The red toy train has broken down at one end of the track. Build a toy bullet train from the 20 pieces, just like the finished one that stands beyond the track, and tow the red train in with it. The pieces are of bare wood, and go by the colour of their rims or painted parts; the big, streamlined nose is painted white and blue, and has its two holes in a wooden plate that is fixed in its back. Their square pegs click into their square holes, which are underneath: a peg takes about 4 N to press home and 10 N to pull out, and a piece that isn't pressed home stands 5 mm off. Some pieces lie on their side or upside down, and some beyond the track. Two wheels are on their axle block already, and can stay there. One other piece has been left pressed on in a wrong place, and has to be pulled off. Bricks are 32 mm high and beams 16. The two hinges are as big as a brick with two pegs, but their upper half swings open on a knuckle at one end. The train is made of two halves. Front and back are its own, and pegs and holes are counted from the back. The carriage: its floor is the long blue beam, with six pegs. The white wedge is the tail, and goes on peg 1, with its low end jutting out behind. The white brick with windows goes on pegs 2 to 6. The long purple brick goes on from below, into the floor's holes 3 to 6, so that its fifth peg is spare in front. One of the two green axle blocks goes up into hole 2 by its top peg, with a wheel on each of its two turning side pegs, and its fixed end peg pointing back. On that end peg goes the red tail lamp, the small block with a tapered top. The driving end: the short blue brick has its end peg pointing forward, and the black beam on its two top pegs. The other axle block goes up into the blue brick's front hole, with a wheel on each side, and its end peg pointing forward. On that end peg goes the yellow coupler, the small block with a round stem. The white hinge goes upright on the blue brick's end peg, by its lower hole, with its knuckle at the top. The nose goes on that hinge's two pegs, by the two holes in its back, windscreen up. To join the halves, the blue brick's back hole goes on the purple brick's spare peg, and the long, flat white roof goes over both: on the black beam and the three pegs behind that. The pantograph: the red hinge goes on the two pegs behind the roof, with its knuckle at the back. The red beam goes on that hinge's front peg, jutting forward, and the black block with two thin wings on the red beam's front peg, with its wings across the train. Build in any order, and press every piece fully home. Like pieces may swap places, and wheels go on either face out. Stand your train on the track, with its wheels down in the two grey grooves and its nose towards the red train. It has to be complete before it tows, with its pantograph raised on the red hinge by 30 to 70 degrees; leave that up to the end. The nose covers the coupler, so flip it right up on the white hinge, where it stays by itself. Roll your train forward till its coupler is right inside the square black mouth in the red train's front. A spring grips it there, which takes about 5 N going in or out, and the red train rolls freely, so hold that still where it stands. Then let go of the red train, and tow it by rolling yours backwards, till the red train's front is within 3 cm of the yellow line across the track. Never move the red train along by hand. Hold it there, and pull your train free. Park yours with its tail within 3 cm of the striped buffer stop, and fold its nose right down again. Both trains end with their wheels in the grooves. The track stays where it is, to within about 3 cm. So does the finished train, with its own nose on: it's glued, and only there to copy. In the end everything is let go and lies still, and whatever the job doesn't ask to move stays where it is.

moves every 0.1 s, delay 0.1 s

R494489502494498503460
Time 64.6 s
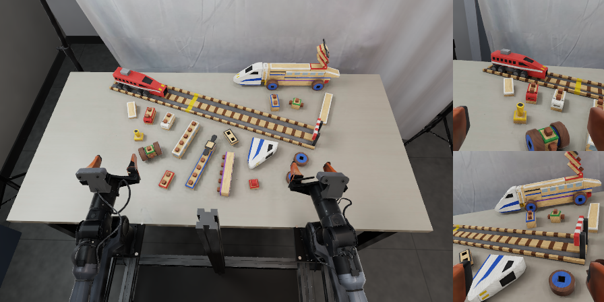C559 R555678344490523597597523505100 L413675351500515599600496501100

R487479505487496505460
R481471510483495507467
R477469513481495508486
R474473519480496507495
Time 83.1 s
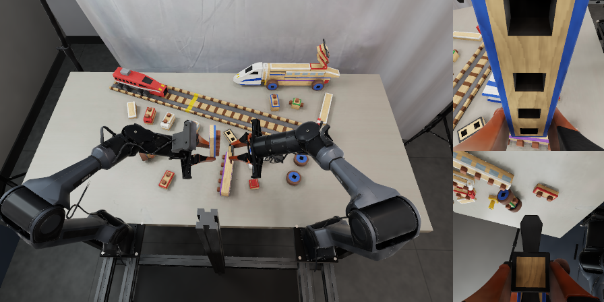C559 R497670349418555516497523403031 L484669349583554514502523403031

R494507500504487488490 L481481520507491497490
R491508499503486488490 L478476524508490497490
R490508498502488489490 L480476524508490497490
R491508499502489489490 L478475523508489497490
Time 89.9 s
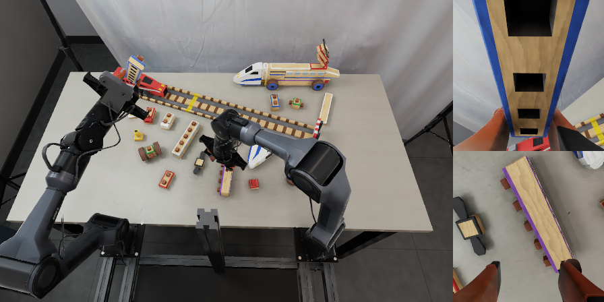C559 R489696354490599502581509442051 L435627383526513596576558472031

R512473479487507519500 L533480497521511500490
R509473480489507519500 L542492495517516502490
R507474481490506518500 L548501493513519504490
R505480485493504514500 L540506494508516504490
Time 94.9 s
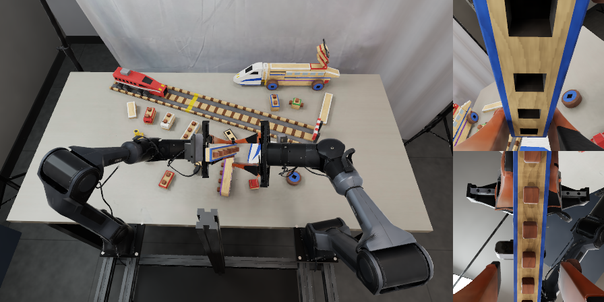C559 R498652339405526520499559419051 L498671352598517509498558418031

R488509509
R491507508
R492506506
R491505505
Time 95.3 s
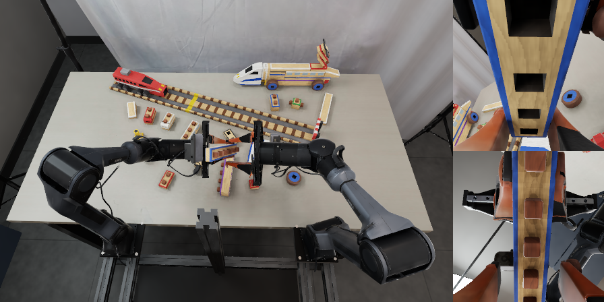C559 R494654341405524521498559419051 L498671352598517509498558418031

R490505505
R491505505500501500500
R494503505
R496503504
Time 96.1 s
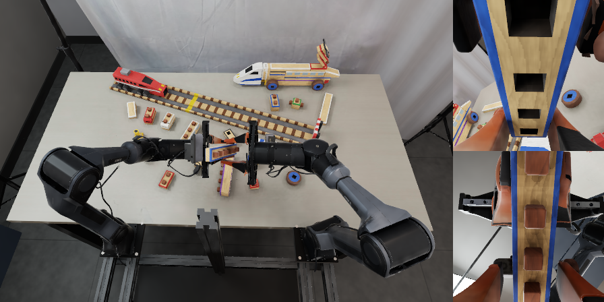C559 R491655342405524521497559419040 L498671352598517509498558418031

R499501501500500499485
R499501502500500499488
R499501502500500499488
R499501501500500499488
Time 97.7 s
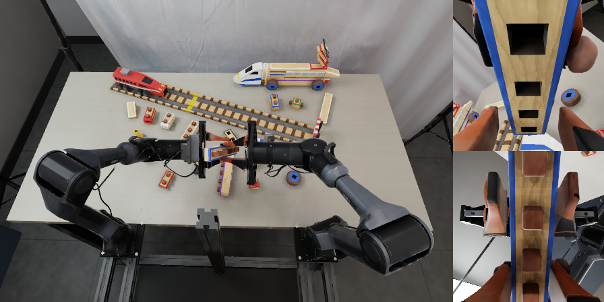C559 R491656343406526521498558419031 L494670352598517510498559419050

R500498498 L459496507507482510500
R500498498 L459497511508479511500
R503495494507497498490 L460492514509478509500
R507493490514494495490 L461488515510477507500
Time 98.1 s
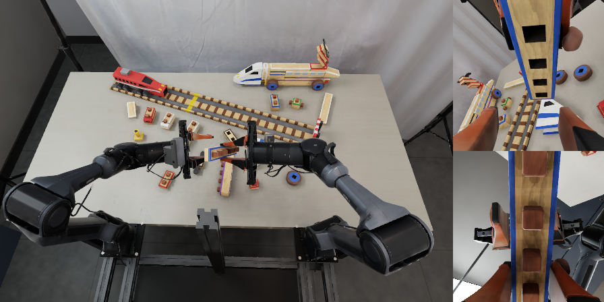C559 R491656342406526520499559419031 L482666353593523528506567426050

R511493488519493492490 L469480516509481502500
R513495489520492490490 L476474518508485497500
R515498491520493488490 L497481516501496492500
R516500492520494487490 L515490513496506489500
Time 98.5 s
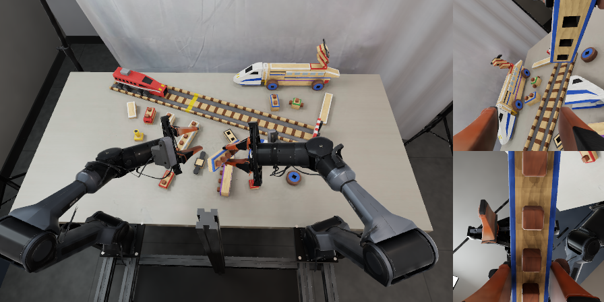C559 R493654339406529518508571430031 L474660356587520545515576436050

R517502494519494485490 L527492511495513486500
R518504496519495485490 L531493511495516485500
R520505499518496484490 L520494509497510489500
R522507501518497483490 L510495505499505494500
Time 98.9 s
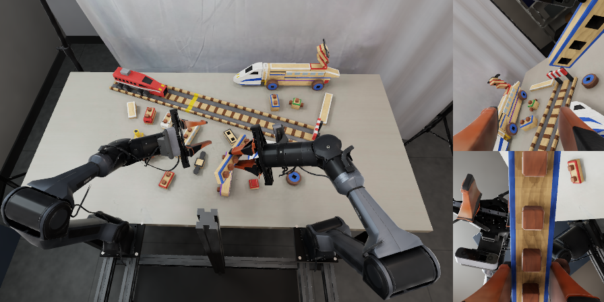C559 R498653336410540518527582450031 L482658359594510533517569430050

R525508504517497482490 L503498503
R527509506516498481490 L501499504
R530511508515499480490 L501500504
R532512510514501479490 L501500504
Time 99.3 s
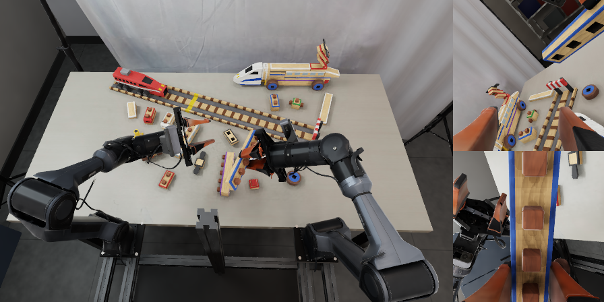C559 R506655336418554522545583466031 L483657359595507530517569429050

R536513513513502478490 L501500503
R539514515512503478490 L500500502
R541516516510505478490
R543517517508506477490
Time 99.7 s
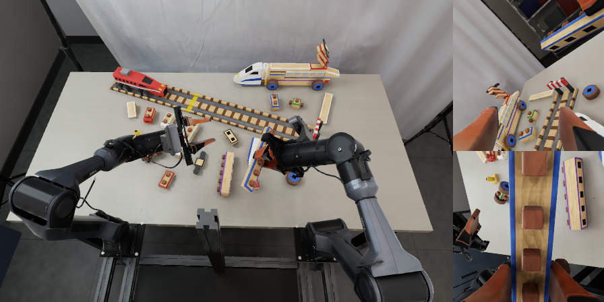C559 R517659339433568529564573476031 L484657360595507530517568429050

R532512513505505483490
R533513513503506485490
R536516514502507484490
R534515513501507485490
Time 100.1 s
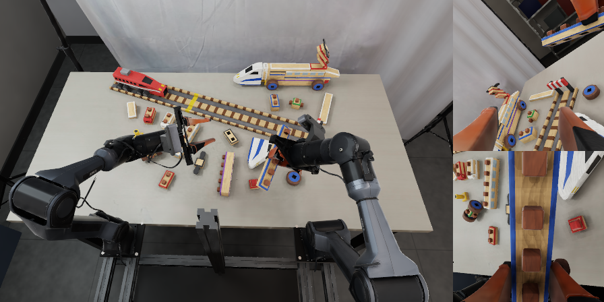C559 R527663342449578535576560476031 L484657360595507530518568429050

R536519513500508485490
R538521514499510486490
R538523515498510487490
R538528514496511487490
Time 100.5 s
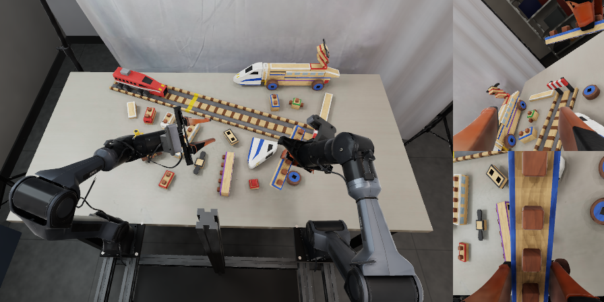C559 R538668344464585537583548470031 L484657360595507530518568429050

R538531513494511487490
R538533512493512488490
R537535511492512489490
R535537510492512490490
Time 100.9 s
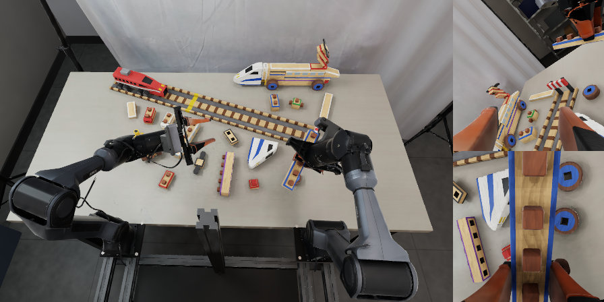C559 R549677346478592533585534459031 L484657360595507530518568429050

R534538509491512491490
R532540508491512492490
R531541507490512493490
R530542506490512493490
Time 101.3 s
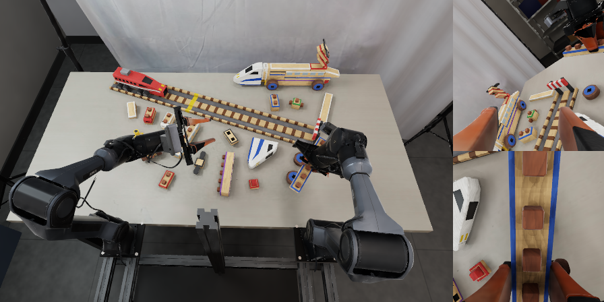C559 R558689348489597522582522447031 L484657360595507530518568429050

R522529505494509495490
R520530504494508496490
R521535503492509496490
R523541503490510495490
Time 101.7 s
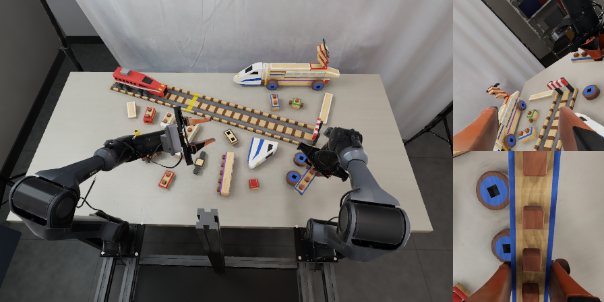C559 R564699348494599513577513438031 L484657360595507530518568429050

R518530502493508496490
R516527501495506497490
R514527501496506497490
R514528500495506497490
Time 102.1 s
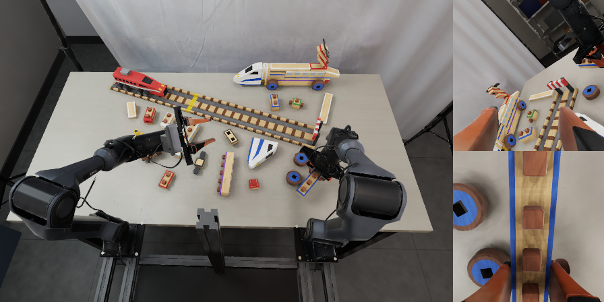C559 R568708349497600504573505431031 L484657360595507530518568429050

R511521500497504498490
R509518499498503498490
R507517499499503498490
R507517498499502498490
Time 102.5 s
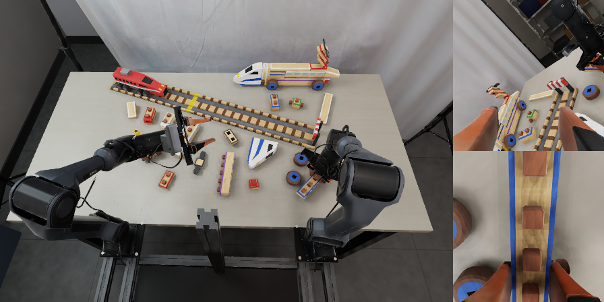C559 R570714349498600500570501429031 L484657360595507530518568429050

R506516498
R506512498499502499490
R505511498
R505512498
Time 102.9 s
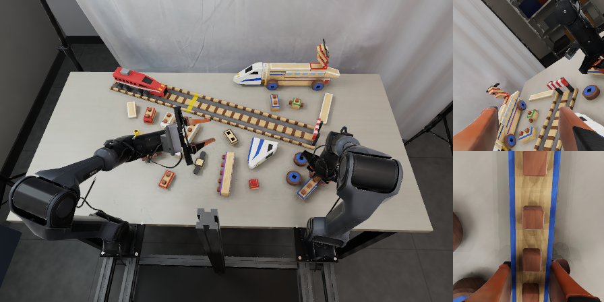C559 R571718349499600499570500428031 L484657360595507530518568429050

R504513499
R504512498
R503509497
R503506497
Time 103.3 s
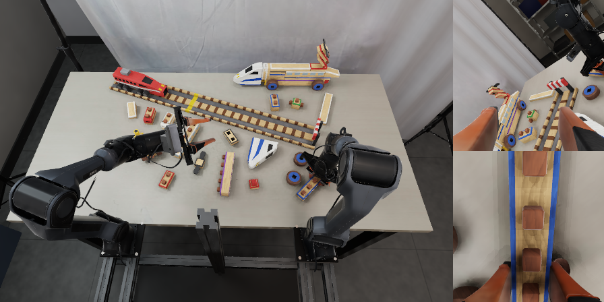C559 R571720350499600499569500428031 L484657360595507530518568429050

R503505497
R503505497
R503505497
R503503498
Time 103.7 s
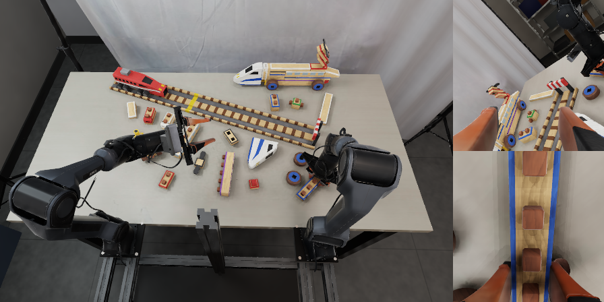C559 R571721349499600499569500428031 L484657360595507530518568429050

R502503498
R502503498
R502503498
R502503498
R502503498
R502503498
R502503498
R502503498
R502503498
R502503498500500499521 L493499514499492501500
R502503498500500499521 L485499527499485501500
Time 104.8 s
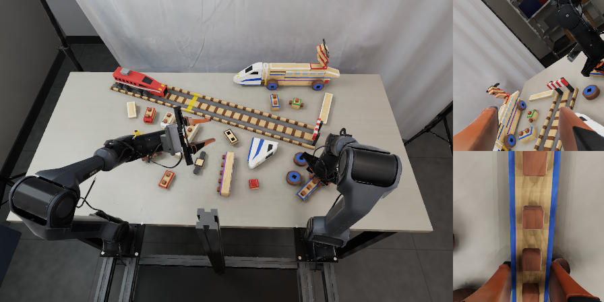C559 R572721349499600499569500427034 L484657360595507530518568429050

R502502498500500499514 L486499525499486501500
L481497527499484501500
L476496530500481502500
L480495523500485502500
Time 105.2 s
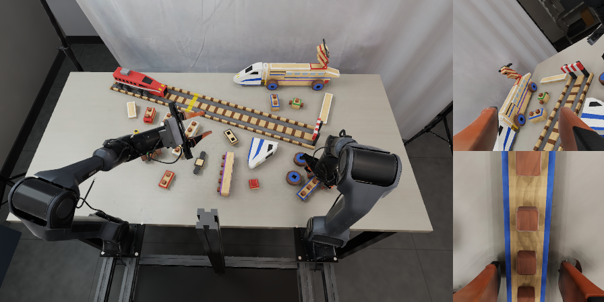C559 R572722349500600499569499427051 L480658368589510545528566430050

R499489501 L477496524499484502500
R499479501 L473496526499482502500
R499480502 L478496520499485502500
R492475509503497500512 L476497518498485501500
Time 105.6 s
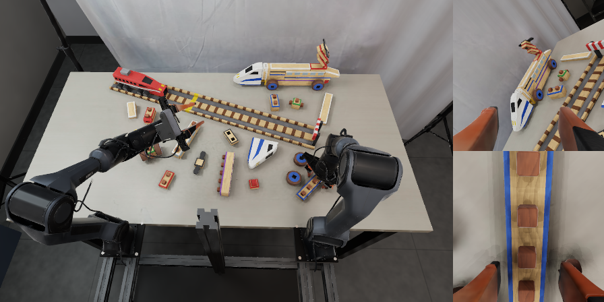C559 R572719349500600499568500427051 L473658377579513560539564434050

R485470516505494499512 L474497518498485501500
R482470518506493499506 L474497517498486501500
R476471519506492500500 L473498515498486502500
R471472519506491500500 L473498514497485501500
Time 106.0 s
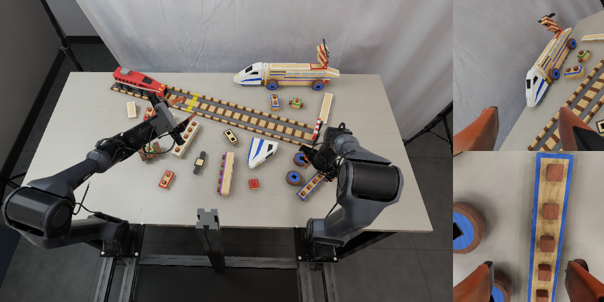C559 R569711353501600504572502431063 L466658383568517571549562439050

R467472520507490500500 L472499514496485501500
R463473518506490501500 L471499512496485501500
R461475516505490501500 L470500510496485501500
R460476514505490502500 L470500509495485500500
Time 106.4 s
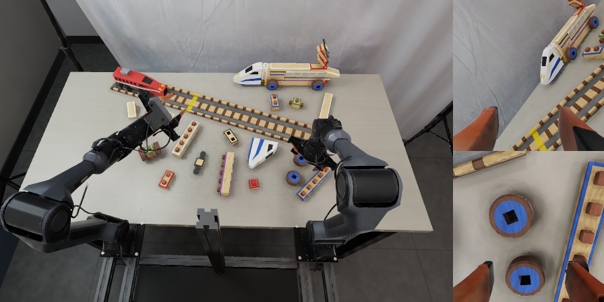C559 R560705359501599510578506438063 L458660387557522579557560443050

R457479511504490502500 L470501507495485500500
R455481509502489502500 L470502505494485500500
R454483507501489502500 L470502504494486500500
R454488504499490502500 L470503502494486500500
